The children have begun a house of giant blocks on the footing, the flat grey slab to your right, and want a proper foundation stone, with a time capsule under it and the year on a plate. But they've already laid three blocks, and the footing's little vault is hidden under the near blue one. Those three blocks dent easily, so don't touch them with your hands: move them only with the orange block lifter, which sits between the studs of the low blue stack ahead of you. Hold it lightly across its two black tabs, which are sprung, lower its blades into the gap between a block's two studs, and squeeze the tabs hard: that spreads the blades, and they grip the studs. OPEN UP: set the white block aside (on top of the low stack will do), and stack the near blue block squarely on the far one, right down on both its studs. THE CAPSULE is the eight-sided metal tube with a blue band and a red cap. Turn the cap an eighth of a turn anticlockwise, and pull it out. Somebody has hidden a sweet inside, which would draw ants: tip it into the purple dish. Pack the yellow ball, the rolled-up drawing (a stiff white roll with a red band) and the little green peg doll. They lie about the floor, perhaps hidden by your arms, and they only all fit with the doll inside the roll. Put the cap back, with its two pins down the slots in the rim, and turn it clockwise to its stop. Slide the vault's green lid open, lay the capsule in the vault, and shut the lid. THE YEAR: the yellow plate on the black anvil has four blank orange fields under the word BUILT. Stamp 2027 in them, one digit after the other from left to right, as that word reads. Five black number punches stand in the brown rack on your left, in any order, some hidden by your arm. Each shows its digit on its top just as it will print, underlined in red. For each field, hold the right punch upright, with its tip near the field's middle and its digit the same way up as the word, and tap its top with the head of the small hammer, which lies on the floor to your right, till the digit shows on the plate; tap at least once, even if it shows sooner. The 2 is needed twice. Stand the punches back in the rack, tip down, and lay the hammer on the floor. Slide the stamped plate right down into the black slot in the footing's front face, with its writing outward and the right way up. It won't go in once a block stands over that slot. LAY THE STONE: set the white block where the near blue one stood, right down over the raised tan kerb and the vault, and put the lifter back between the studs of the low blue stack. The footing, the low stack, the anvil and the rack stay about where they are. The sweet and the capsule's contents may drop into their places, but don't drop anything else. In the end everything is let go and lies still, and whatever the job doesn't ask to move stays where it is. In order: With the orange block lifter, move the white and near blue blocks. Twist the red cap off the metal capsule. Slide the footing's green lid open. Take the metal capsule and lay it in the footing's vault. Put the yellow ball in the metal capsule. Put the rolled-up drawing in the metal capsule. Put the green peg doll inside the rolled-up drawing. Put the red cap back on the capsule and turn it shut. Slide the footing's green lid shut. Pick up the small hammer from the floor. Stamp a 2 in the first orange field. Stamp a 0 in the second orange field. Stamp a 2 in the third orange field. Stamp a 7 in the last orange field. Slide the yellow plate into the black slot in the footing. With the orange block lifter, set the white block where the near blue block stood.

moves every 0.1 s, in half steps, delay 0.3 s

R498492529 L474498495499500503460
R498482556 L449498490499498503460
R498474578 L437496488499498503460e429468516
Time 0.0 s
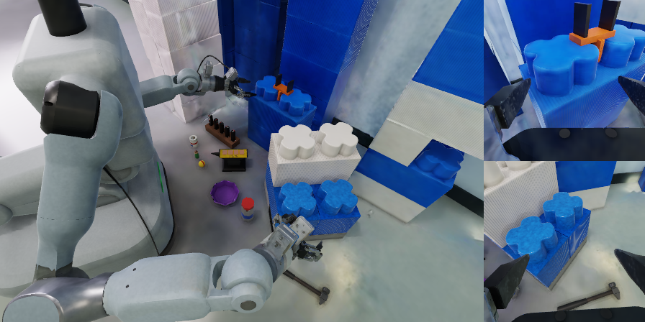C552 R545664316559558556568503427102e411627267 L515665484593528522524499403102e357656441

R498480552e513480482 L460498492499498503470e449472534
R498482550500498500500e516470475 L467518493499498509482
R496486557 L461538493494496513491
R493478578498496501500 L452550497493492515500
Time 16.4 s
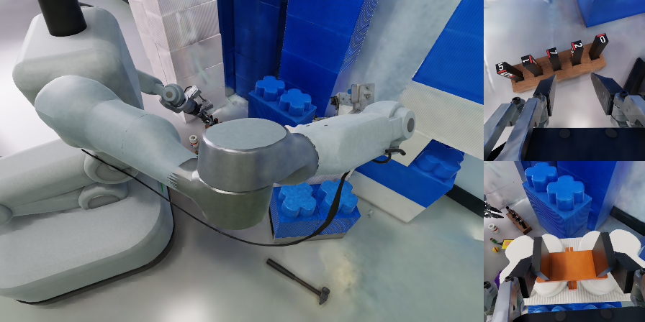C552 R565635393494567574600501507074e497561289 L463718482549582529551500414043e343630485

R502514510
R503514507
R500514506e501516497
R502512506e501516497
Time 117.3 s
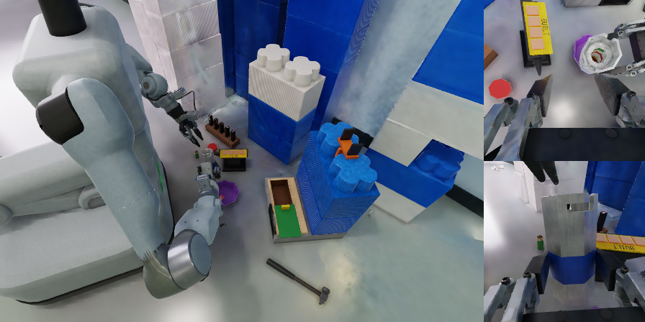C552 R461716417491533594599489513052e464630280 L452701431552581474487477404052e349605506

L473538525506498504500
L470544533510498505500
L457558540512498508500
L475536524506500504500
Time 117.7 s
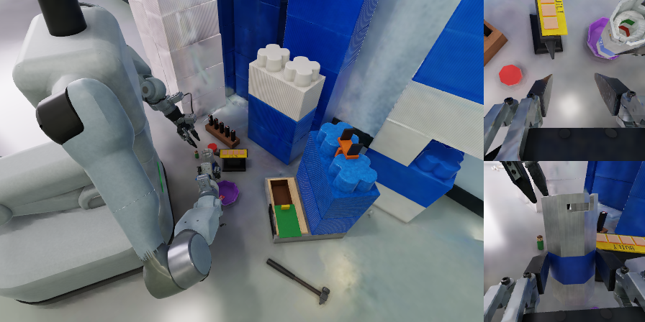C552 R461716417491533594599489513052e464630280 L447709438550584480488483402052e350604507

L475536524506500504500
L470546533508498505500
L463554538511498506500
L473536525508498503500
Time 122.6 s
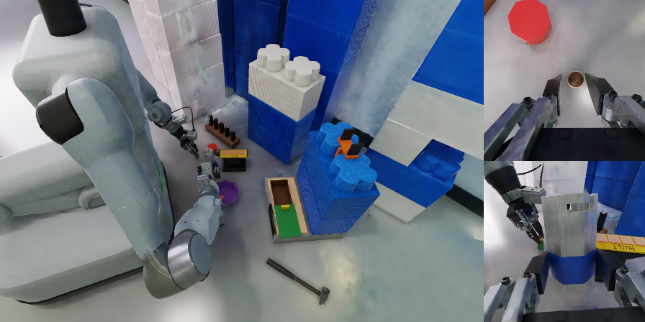C552 R461716417491533594599489513052e464630280 L438747456542591496492500400028e349620498

L500498500500500500491
L500498500499500498495
L500500500499500498495
L498462501500500500495
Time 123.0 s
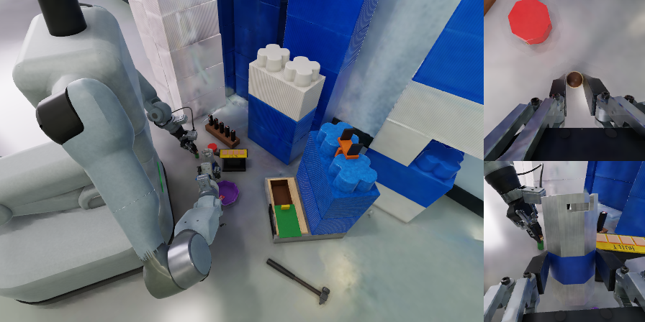C552 R461716417491533594599489513052e464630280 L438747456542591497492500400020e349620498

L498424501501500502505
L506412493496494500500
L510424486490488497500
L505442485487482499500
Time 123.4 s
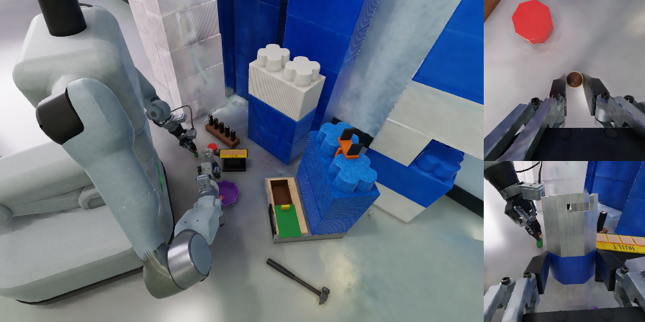C552 R461716417491533594599489513052e464630280 L438743456541591497492500400019e349618499

L505452485484478498500
L504462483482474498500
L504468481481472501500
L505470481480470499500
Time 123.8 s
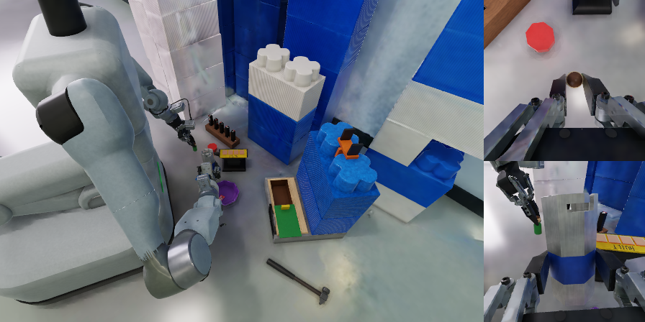C552 R461716417491533594599489513052e464630280 L439730454542591494503493400019e347609503

L506470483480470499500
L502470478478472500500
L504464477480474497500
L506458470480478497500
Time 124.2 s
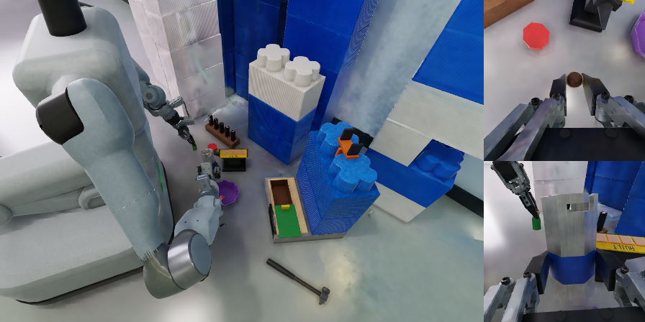C552 R461716417491533594599489513052e464630280 L439723450544589491523479405019e345606503

L505452462478482498500e485480499
L508438454480492493500e491472505
L510428447483502489500
L507436450492514490500
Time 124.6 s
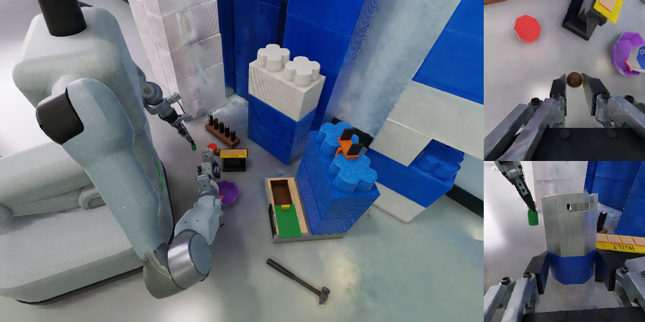C552 R461716417491533594599489513052e464630280 L440716445547587485539464415019e344603504

L505446457499522487500
L504456466508526486500
L501464470510528488500
L500468472510530488500
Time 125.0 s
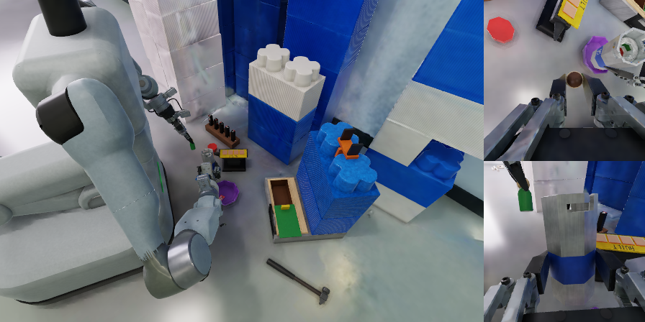C552 R461716417491533594599489513052e464630280 L442704436552582476533455417019e344597506

L501470476511532485500
L502474478514532486500
L502474478514530486500
L516474479510526488500
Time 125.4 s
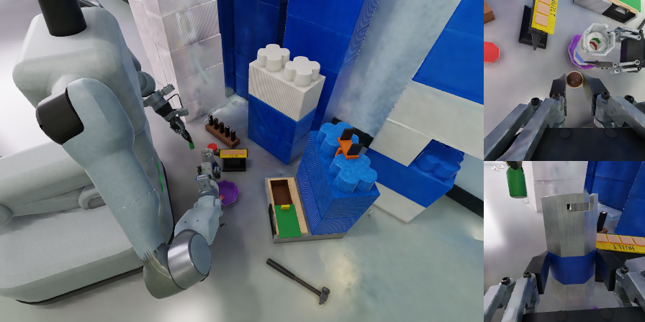C552 R461716417491533594599489513052e464630280 L443697430554579471510459409019e346593509

L523478481510520492500
L522484490506510493500
L521490492
L520496497
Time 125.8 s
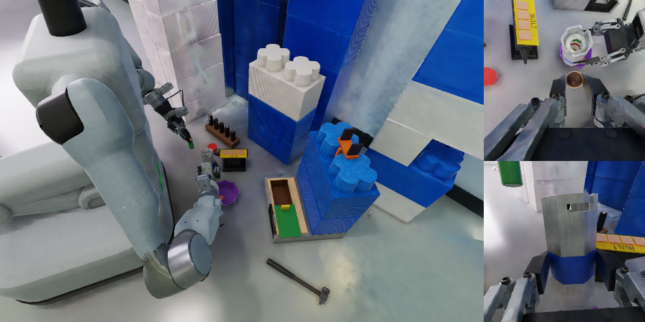C552 R461716417491533594599489513052e464630280 L444693426555577467487468406019e348592510

L523496498
L521496498
L519496499
L517498500
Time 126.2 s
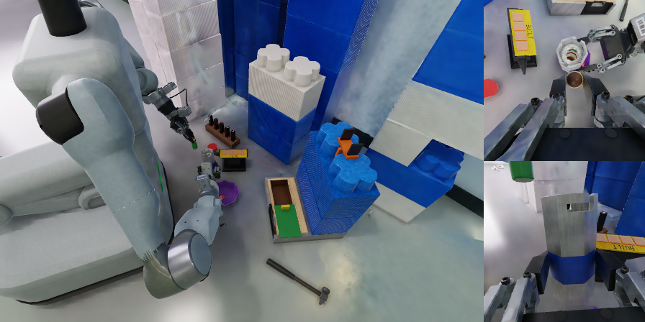C552 R461716417491533594599489513052e464630280 L448691425555576466484470406019e347596508

L517498500
L517498500
L511498500
L505498502
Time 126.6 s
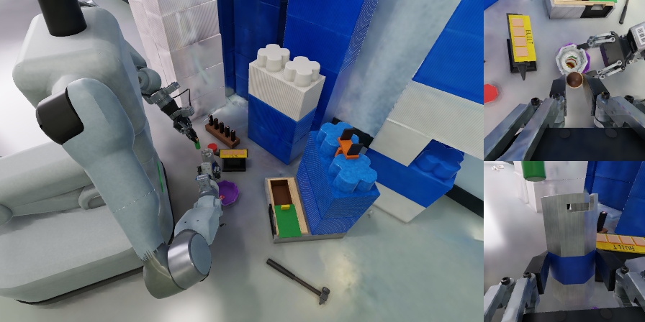C552 R461716417491533594599489513052e464630280 L451690424555576466484470406019e347600507

hold
hold
L517504500494502502500
L535508495490502502500
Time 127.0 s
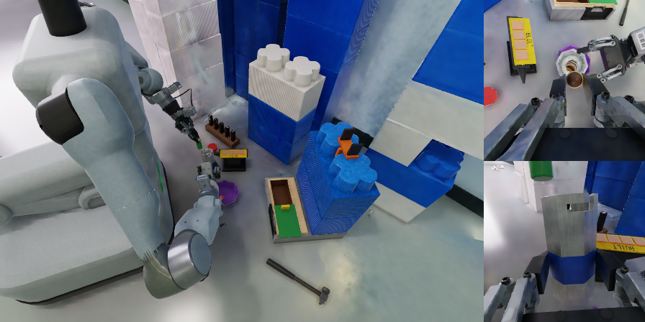C552 R461716417491533594599489513052e464630280 L453690424555576466484470406019e347603506

L542514499485502501500
L535520497482504503500
L527530503479504502500
L515536501475504503500
L506530504484502504500e515504505
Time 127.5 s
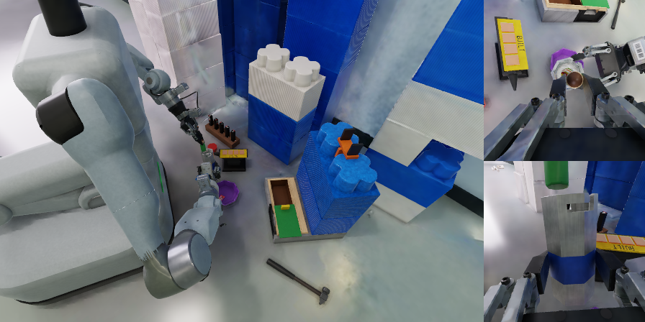C552 R461716417491533594599489513052e464630280 L458692422553574458482461410019e348607505

L504522505e512504504
L503516497
L502510495
hold
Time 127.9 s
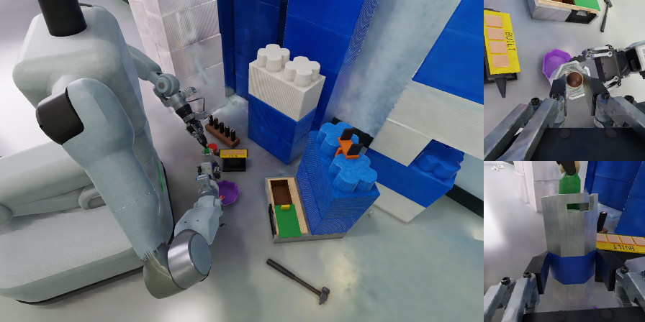C552 R461716417491533594599489513052e464630280 L461697422550568447481449416019e351611504

L499502503
L500504506
L501504508
L504504509
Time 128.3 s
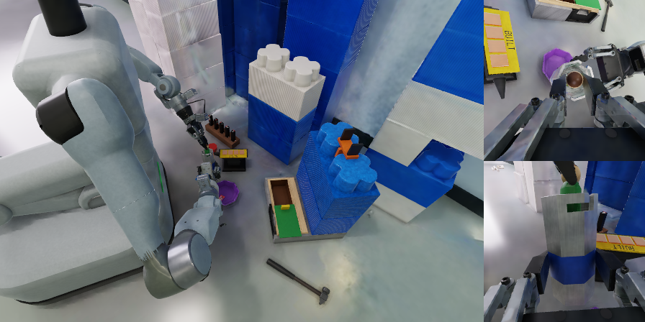C552 R461716417491533594599489513052e464630280 L461699421550568447481449416019e351612504

L503504501510498498500
L502506495520496497500
L500508494518496497500e505514496
L499506492521494498500e508518493
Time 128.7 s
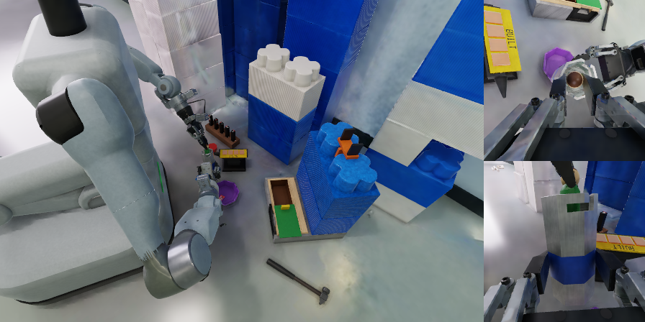C552 R461716417491533594599489513052e464630280 L461700422550569448481450416019e351612504

L500504489526494496500
L499502487523496498500
L499500492510498498500
L500498496
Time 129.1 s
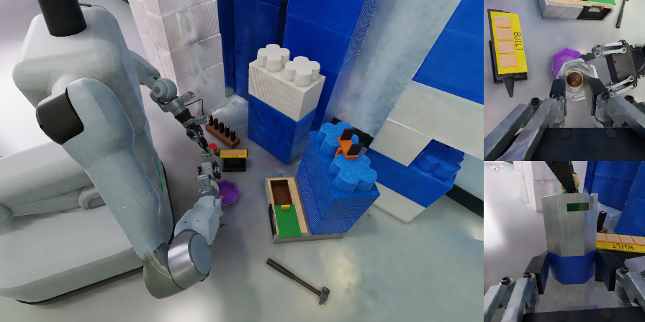C552 R462717417491533594599489513052e464630280 L461701421554575461483464408019e352616502

hold
hold
hold
L497500499500500500514
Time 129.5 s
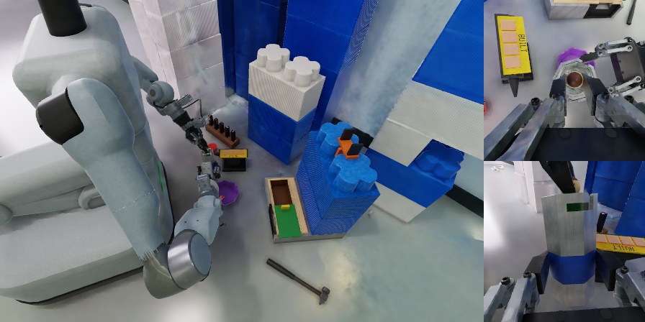C552 R461716417491532594599489513052e464630280 L462701420555577467484471406019e352620500

L499500498500500500513
L500500500500500500510
hold
hold
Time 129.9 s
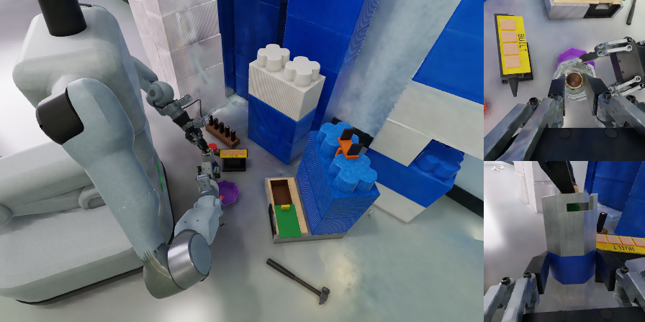C552 R461716417491532594599489513052e464630280 L461701419555577467484471406025e352619500

hold
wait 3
L493470520503498501540
L487442539503498503540
L489462556508494505536
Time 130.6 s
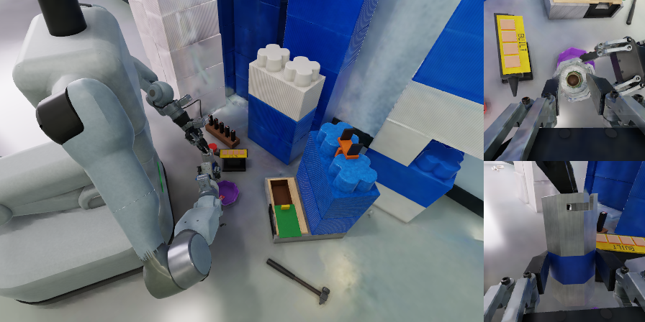C552 R461716417491532594599489513052e464630280 L461701419555577467484471406031e352618500

L491498566513490506518
L488516558511490506507e505466519
L489526556509490507500e508476516
L488540558510490509500
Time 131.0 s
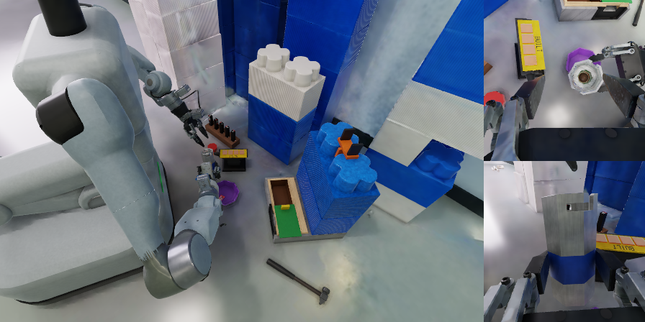C552 R461716417491532594599489513052e464630280 L459695428554580472488475404074e351611505

L489542556511490506500
L490546553511490506500
L488552552509492507500
L488554547509492507500
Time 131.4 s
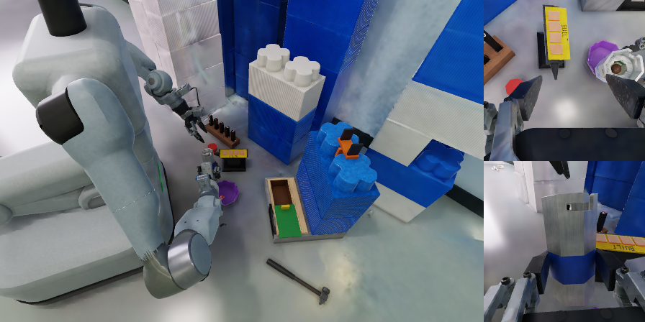C552 R461716417491532594599489513052e464630280 L457701440552584482497481402078e352607507

L490556547509492507500
L490558542507492508500
L491556544508492505500
L490560542508492505500e509518495
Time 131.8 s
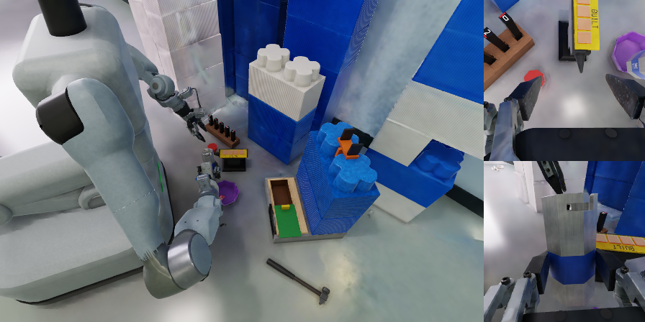C552 R461716417491532594599489513052e464630280 L456710450549587491503488401078e352608506

L489562538507492506500e510522494
L492558535507494506500
L496536523503496503500
L496530517503498503500
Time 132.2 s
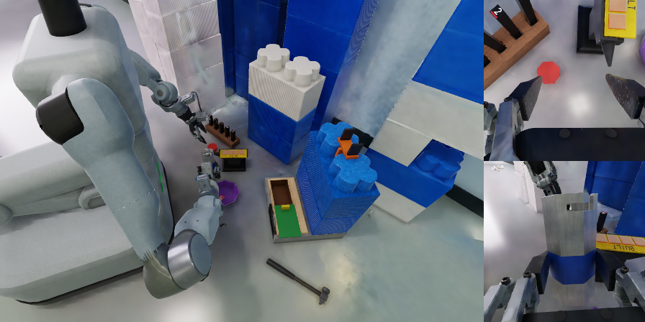C552 R461716417491532594599489513052e464630280 L454722458546589498509494401078e352613504

L498530516503498503500
L495530515503496503500
L497526514
L497520510
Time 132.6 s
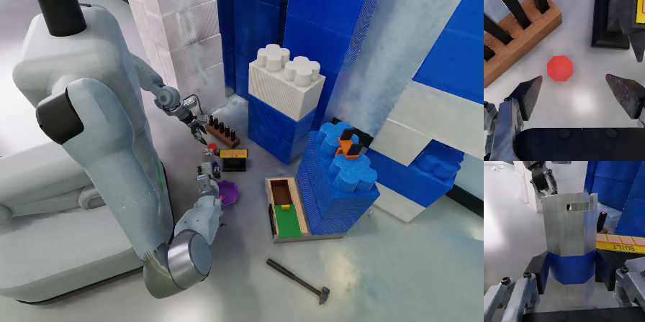C552 R461716417491532594599489513052e464630280 L453729463544590502512497401078e353616503

L497516510503498501500
L498514507
L498514505e510504503
L498516507e510502503
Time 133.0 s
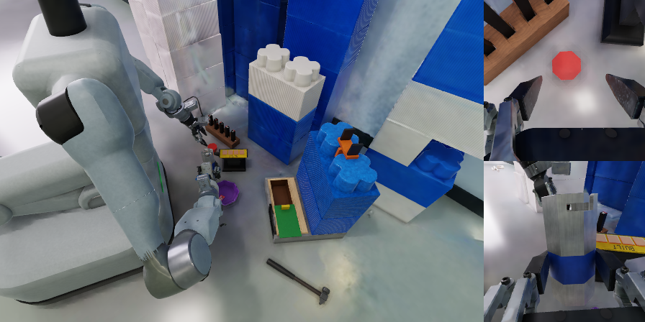C552 R461716417491532594599489513052e464630280 L453734466543590504513499401078e353618501

L497514508501498502500
L498508505
hold
hold
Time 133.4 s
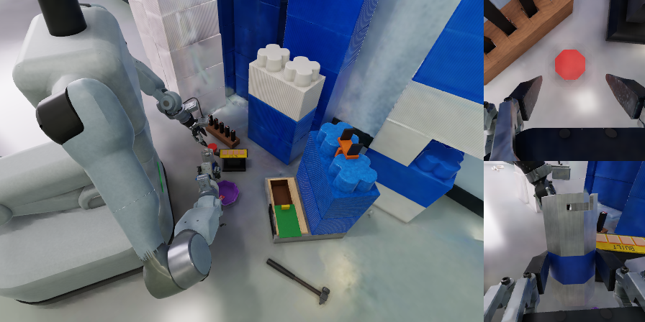C552 R461716417491532594599489513052e464630280 L452736467542590505514499401078e354619501

hold
L509518501
L518536502
L511528502
L508526505
L512526504
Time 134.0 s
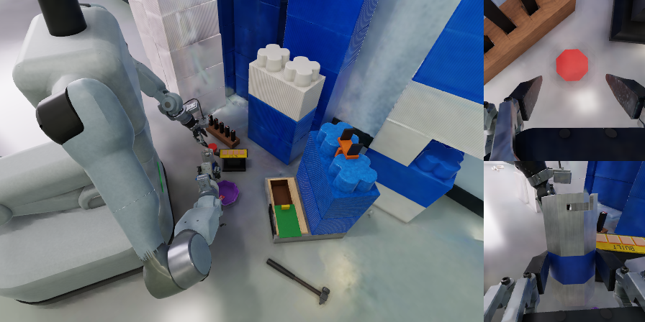C552 R461716417491532594599489513052e464630280 L454739467542591506515499401078e355621500

L512528504
L506516504
L505514502
L506514500
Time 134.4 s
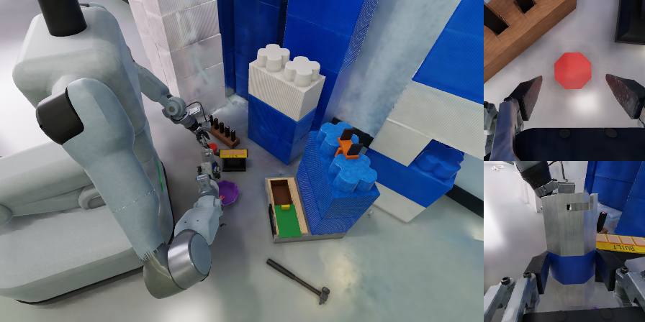C552 R461716417491532594599489513052e464630280 L456744468542591506515499401078e357625498

L506516500
L507514502
L507514502
L507514502
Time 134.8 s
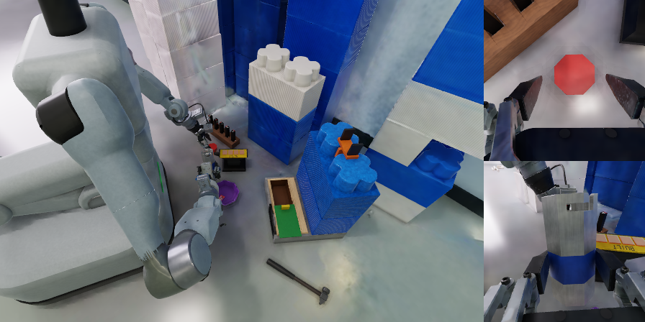C552 R461716417491532594599489513052e464630280 L457747468542591506515500401078e359628497

L503510501500498500500
L502504499
Le507498506
Le507496506
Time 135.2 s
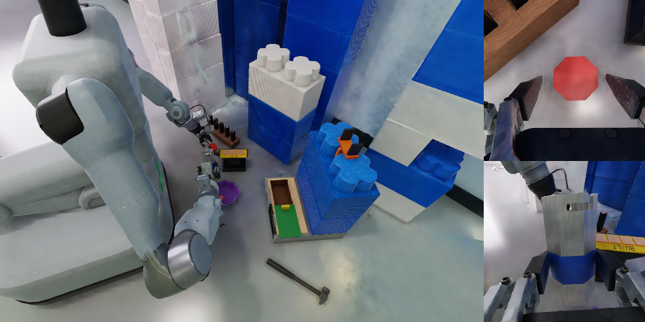C552 R461716417491532594599489513052e464630280 L459750468542591506515500401078e360629496

hold
hold
hold
hold
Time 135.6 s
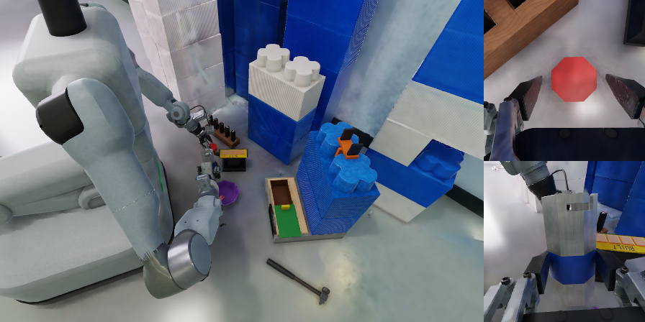C552 R461716417491532594599489513052e464630280 L459750468542591506516499401078e361630496

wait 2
L501500502500500500460
L501500502500500500460
L500500500500500500460
L499500498500500500460
L499500498500500500460
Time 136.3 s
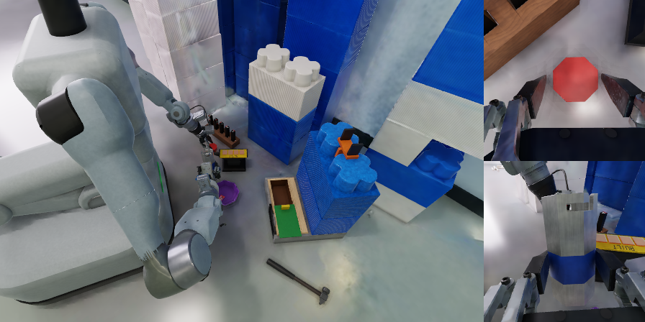C552 R461716417491532594599489513052e464630280 L459750468542591506516500401059e361629496

L499500498500500500460
L499462498
L499424498
L504404488497502497490
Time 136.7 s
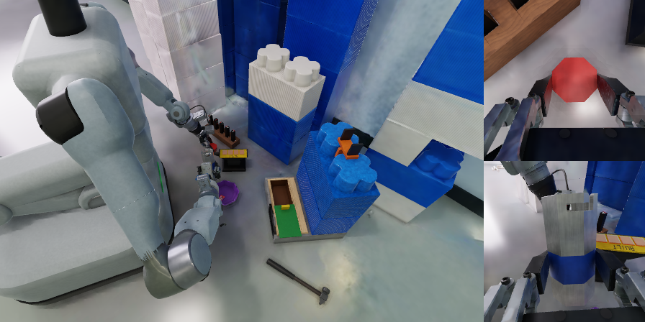C552 R461716417491532594599489513052e464630280 L459750469542591507516500401051e360629497

L503404473494502496490
L491412448489504494490
L486416428484504491490
L478420414481502490490
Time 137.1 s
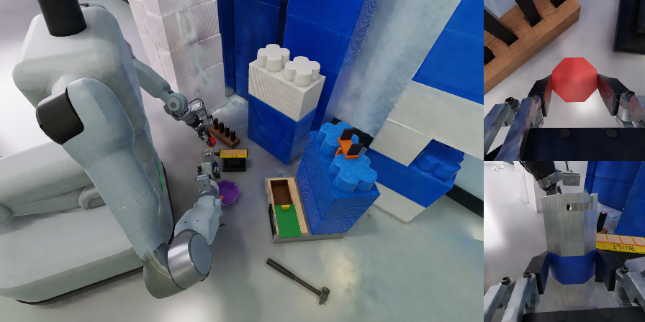C552 R461716417491532594599489513052e464630280 L458737468542591506516499401051e358622501

L477418412481502490490
L474420409479504491490
L475420413479504491490
L475420411479504491490
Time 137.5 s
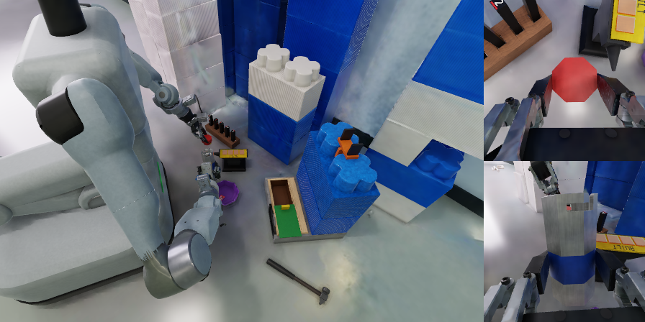C552 R461716417491532594599489513052e464630280 L454721455547588497515488402051e354612505

L475420411479504489490
L484430414482504492490
L495442419485502495490
L509462441492502497490
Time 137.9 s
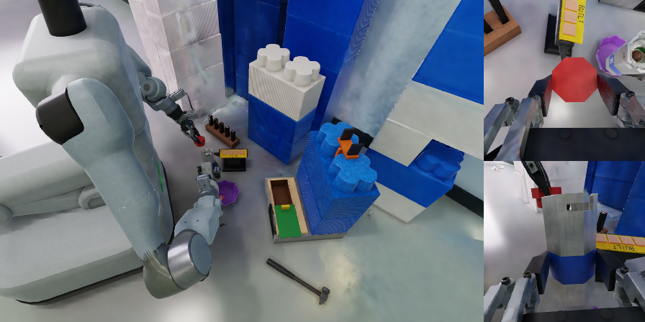C552 R461716417491532594599489513052e464630280 L450705439553583484512474404051e351604508

L512480465
L516490481
L514492482e492526484
L511492483
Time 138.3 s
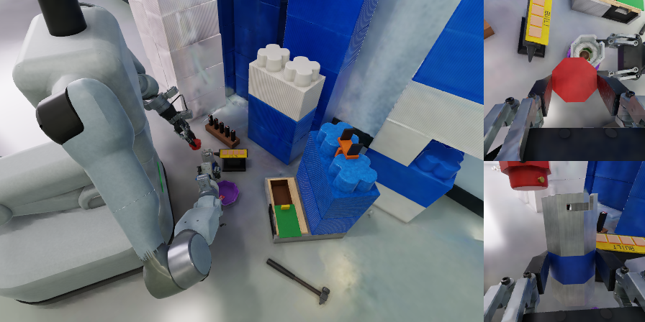C552 R461716417491532594599489513052e464630280 L449696426555580477510467406051e350605507

L512492487
L512492487
L512492487
L506494489
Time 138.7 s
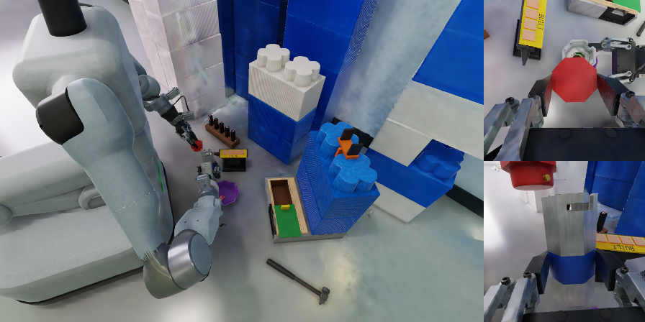C552 R461716417491532594599489513052e464630280 L451695423555580477510467406051e349610504

L502496495
L501496497
L501496497
L501496497
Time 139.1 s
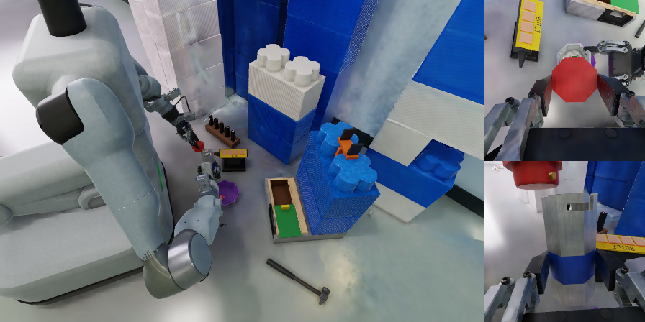C552 R461716417491532594599489513052e464630280 L452695422555580477510466406051e349613503

L501496497
L501496497
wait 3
L520502501
L536504504498502501490
L533502507
L528506506
